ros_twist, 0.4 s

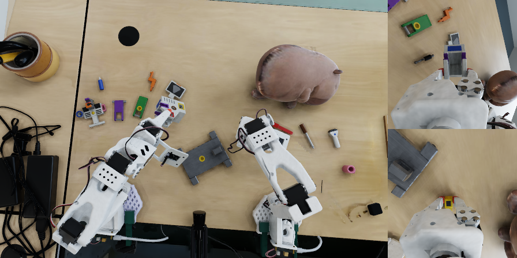R 177 -105 13, -1 -7 -100, 97 -26 1, 13. L 185 93 85, 60 -32 -74, 56 -50 67, 35. Camera 101 17 669, 12 1 -99, 7 -100 0

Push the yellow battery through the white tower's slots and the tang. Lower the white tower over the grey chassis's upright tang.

right_twist: {linear: {x: 0.000, y: 0.000, z: 0.000}, angular: {x: 0.00, y: 0.00, z: 0.00}}
right_gripper: {position: 0.006}
left_twist: {linear: {x: -0.086, y: -0.087, z: 0.011}, angular: {x: 0.86, y: -0.83, z: -1.72}}
left_gripper: {position: 0.024}
